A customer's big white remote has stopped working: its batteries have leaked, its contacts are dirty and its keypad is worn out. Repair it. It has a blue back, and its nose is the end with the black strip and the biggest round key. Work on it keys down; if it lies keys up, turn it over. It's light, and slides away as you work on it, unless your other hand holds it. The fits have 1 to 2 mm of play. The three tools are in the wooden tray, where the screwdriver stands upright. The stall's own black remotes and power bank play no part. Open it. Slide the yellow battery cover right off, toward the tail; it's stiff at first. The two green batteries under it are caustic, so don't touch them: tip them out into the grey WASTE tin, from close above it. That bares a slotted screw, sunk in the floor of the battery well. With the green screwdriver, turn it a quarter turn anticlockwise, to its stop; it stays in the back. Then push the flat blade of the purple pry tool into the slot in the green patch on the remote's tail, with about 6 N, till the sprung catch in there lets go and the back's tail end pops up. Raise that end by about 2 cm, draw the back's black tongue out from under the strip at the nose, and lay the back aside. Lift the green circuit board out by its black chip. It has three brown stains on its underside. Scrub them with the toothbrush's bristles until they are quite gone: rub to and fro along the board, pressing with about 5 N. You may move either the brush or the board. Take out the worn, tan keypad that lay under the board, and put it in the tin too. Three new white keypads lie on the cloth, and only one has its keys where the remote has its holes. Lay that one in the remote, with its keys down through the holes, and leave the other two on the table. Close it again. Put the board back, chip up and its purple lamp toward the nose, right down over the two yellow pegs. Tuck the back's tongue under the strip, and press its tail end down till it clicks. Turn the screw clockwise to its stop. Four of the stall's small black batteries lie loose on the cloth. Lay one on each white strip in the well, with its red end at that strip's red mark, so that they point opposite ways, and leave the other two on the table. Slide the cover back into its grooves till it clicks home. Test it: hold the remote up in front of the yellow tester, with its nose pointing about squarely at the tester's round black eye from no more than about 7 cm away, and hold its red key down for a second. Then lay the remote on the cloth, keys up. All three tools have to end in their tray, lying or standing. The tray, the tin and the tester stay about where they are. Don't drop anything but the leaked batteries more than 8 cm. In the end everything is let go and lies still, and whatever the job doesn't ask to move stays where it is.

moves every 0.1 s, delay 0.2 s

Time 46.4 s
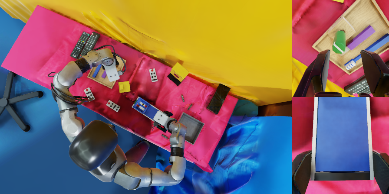C582 R517778261455583533555497584066e529721203 L457759321498600500406498467040e423698294

R490497507501496503490
R491497506501497503490
R491496506501497503490
R491497506501497503490
R491497506501496503490
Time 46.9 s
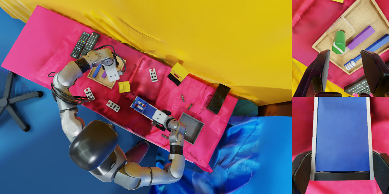C582 R515780262452582531553499585066e528723205 L457759321498600499406498467040e423698294

R491497506501496503490
R492497505501496503490
R492497505501497503490
R492497505501497503490
R491498505501497503490
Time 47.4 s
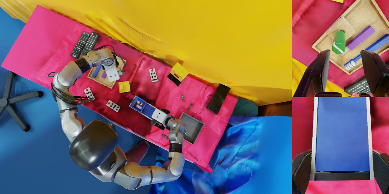C582 R514780263450581530552500585066e528724207 L457759321498600499406498467040e423698294

R491498505500496503490
R491498504500496503490
R493497503500497502490
R494497501
R494497501
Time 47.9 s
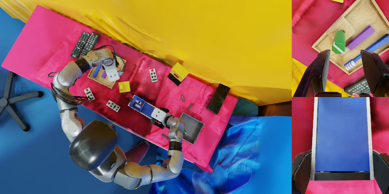C582 R513781264448580529551501586066e527725209 L457759321498600499406498467040e423698294

R494497501
R494497501
R494497501
R494497501
R495497501
R495497501
R495497501
R495497501
R495497501
R496497501
R496497501
R496497502
R497497502
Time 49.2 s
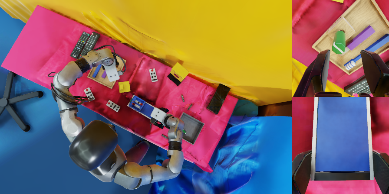C582 R512781264447580529550502587066e527725209 L457759321498600499406498467040e423698294

R497497502
R497497502
R497497502
R497497502
R497497502
R497497502
R497497502
R498497502
R499497502
R499498502
R499498502
R499500502
R499501502
R500502502
R501504501
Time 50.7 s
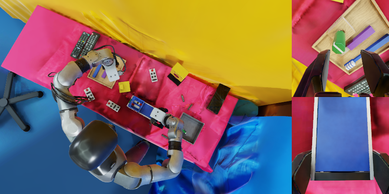C582 R511781264447580528549502587066e527725209 L457759321498600499406498467040e423698294

R501504501
R501505500
R501506499
R501507499
R501507498
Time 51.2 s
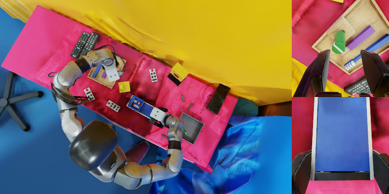C582 R511782265446579528548502587066e526725210 L457759321498600499406498467040e423698294

R502507498
R502506497
R500500500500500500490
hold
hold
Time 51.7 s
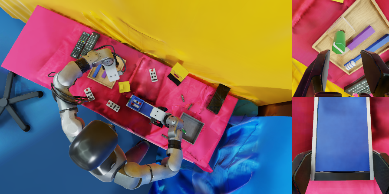C582 R511782266445578529548501588066e526726210 L457759321498600499406498467040e423698294

hold
hold
L502502502498500501500
L504504505495500501500
L504504507494500501500
L504502508494499501500
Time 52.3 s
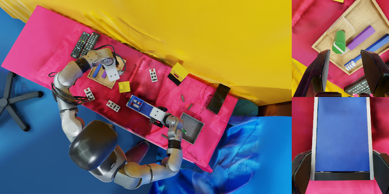C582 R510782266445579529548501588066e526726210 L458760321496600497405496468040e425699294

L503500506496499500500
L502502504
L498503502
L499505500
L500504500
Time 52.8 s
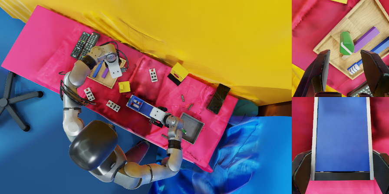C582 R510782266445579529548501588066e526726210 L459762323495599491406493468040e432703295

L499505500
L499504500
L499504501
L498505501
L498506501
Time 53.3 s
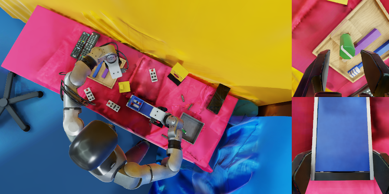C582 R510782266445579529548501588066e526726210 L459764323496599491406494468040e432704295

L498505501
L498505501
L498505501
L498504501
L498504501
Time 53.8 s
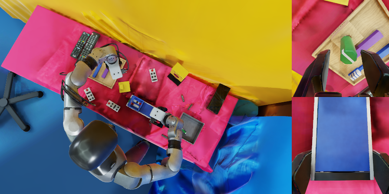C582 R510782266445579529548501588066e526726210 L459766323496599490406494468040e432705295

L497504501
L497503501e503497500
L498501501e503496500
hold
hold
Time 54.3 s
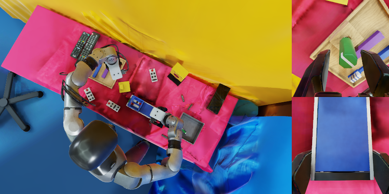C582 R510782266445579529548501588066e526726210 L459768322496599491406493468040e432706295

L500498502
L500498502
L500498502
hold
hold
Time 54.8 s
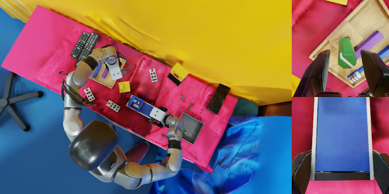C582 R510782266445579529548501588066e526726210 L458768322496599490406493468040e433705295

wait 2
L500499501500500500460
L500499501500500500460
L500500500500500500475
L500500500500500500481
L500500500500500500481
